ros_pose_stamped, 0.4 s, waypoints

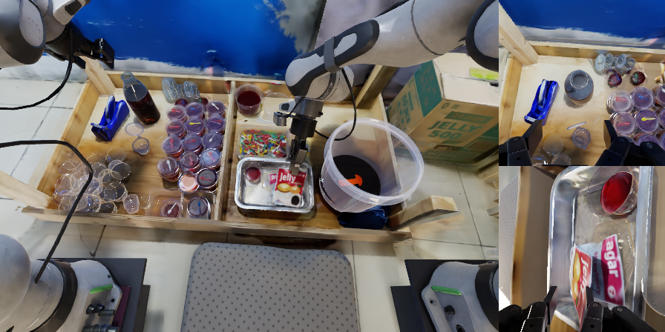R 365 -94 85, -72 16 -67, 68 0 -73, 35. L 545 452 347, 38 0 -93, 0 -100 0, 71. Camera 7 51 830, 45 0 -90, 0 -100 0
right_pose: {position: {x: 0.3651, y: -0.0937, z: 0.0846}, orientation: {x: -0.670, y: -0.623, z: 0.228, w: 0.334}}
right_gripper: {position: 0.0351}
left_pose: {position: {x: 0.5451, y: 0.4517, z: 0.3469}, orientation: {x: -0.981, y: -0.001, z: -0.191, w: 0.000}}
left_gripper: {position: 0.0715}

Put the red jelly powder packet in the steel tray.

right_pose: {position: {x: 0.3898, y: -0.0933, z: 0.1754}, orientation: {x: -0.667, y: -0.621, z: 0.237, w: 0.338}}
right_gripper: {position: 0.0358}
left_gripper: {position: 0.0721}
